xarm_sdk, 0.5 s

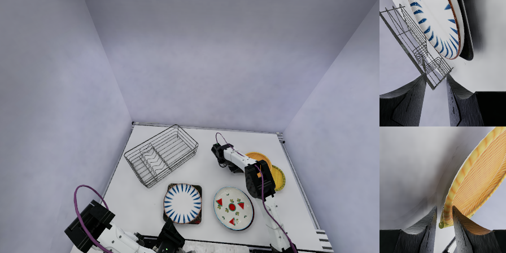R 423 -229 26, 24 -73 -64, 21 -61 77, 21. L 88 165 110, 78 -22 -59, -49 36 -79, 27. Camera -55 75 896, 68 4 -73, 7 -100 1
right.set_servo_cartesian([422.6, -229.4, 26.4, 129.9, 0.5, 18.5])
right.set_gripper_position(195)
left.set_servo_cartesian([88.0, 165.5, 109.8, -126.6, 10.2, -113.0])
left.set_gripper_position(251)

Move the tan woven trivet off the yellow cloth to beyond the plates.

right.set_servo_cartesian([423.2, -227.2, 30.3, 130.4, 0.5, 19.4])
right.set_gripper_position(0)
left.set_servo_cartesian([87.9, 165.5, 109.7, -126.6, 10.2, -113.0])
left.set_gripper_position(257)
